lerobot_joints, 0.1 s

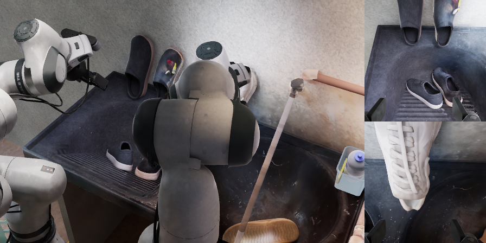R joints -6 -4 25 -133 -16 151 31, 573 -74 157, 42 -2 -91, -1 -100 2, 89. L joints 21 -60 -11 -165 -25 138 26, 388 301 263, 58 0 -82, 0 -100 0, 89. Camera -465 -487 1085, 66 37 -65, 49 -87 0
{"right_j1.pos": -6.3, "right_j2.pos": -3.8, "right_j3.pos": 25.0, "right_j4.pos": -132.7, "right_j5.pos": -15.8, "right_j6.pos": 151.4, "right_j7.pos": 30.8, "right_grip.pos": 100, "left_j1.pos": 21.4, "left_j2.pos": -59.7, "left_j3.pos": -11.1, "left_j4.pos": -164.6, "left_j5.pos": -25.1, "left_j6.pos": 137.6, "left_j7.pos": 25.8, "left_grip.pos": 100}

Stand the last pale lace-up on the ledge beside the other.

{"right_j1.pos": -7.9, "right_j2.pos": -2.4, "right_j3.pos": 27.8, "right_j4.pos": -134.8, "right_j5.pos": -27.1, "right_j6.pos": 138.0, "right_j7.pos": 49.5, "right_grip.pos": 100, "left_j1.pos": 21.4, "left_j2.pos": -59.7, "left_j3.pos": -11.1, "left_j4.pos": -164.6, "left_j5.pos": -25.0, "left_j6.pos": 137.6, "left_j7.pos": 25.8, "left_grip.pos": 99}
